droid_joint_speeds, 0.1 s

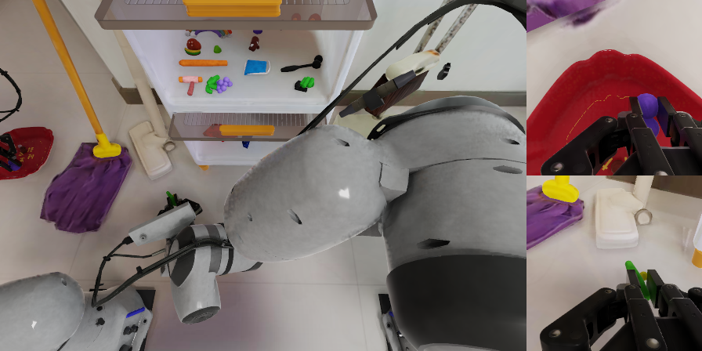R joints 55 41 22 -112 -122 123 -37, 292 269 70, 79 44 -42, 49 -87 0, 17. L joints 22 41 27 -99 -18 120 13, 413 823 45, -19 -15 -97, -68 73 2, 24. Camera 66 3 711, 43 1 -90, 2 -100 -1

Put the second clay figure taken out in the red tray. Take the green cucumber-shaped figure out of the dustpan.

[0.04, 0.22, -0.01, 0.22, -0.04, -0.02, -0.02, 1.00, 0.04, 0.11, -0.03, 0.06, -0.04, 0.05, 0.02, 1.00]
